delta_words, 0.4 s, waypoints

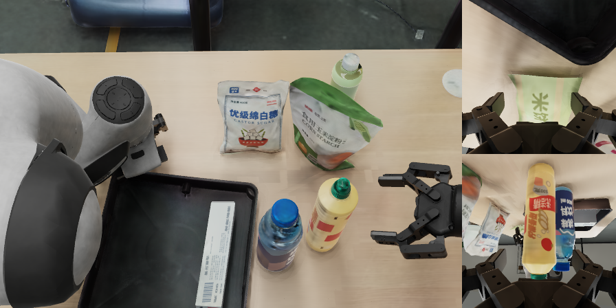R 227 725 300, -86 46 23, -25 0 -97, 85. L -199 875 503, -15 93 34, -92 0 -40, 85. Camera 905, 0 88 48, 100 0 0

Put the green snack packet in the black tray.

R right 2 up 3 near 2 tipaway 0 open 1 L right 1 down 14 away 14 tipleft 1 open 1
